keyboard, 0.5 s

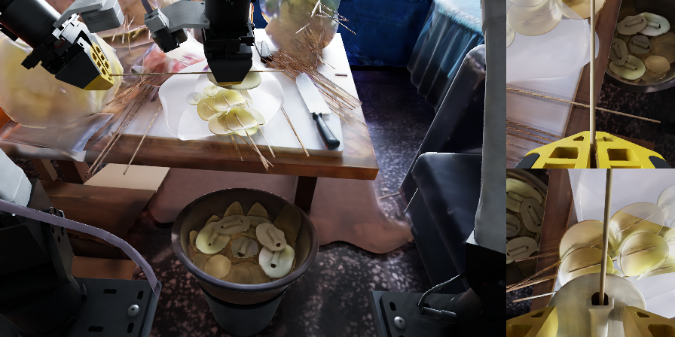R -38 222 454, -9 97 23, -19 -24 95, 37. L -214 233 432, 58 81 9, 17 0 -99, 1. Camera 798, 2 69 73, 100 -3 0

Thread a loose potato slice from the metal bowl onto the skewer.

R> d6 r53 s20 e2 j1 L> x1
